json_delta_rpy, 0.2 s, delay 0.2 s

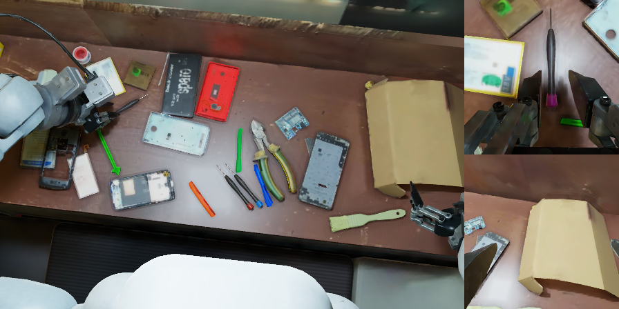R 297 -338 200, 78 20 -59, 25 -97 1, 101. L 399 268 41, 26 -34 -90, -79 -61 0, 25. Camera 96 -2 1265, 19 2 -98, 10 -100 0

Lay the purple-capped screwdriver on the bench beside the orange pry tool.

{"left": {"position": {"x": 1.8, "y": -3.0, "z": -6.9}, "rotation": {"roll": -0.2, "pitch": 0.0, "yaw": 0.0}, "grip": 0.24}}
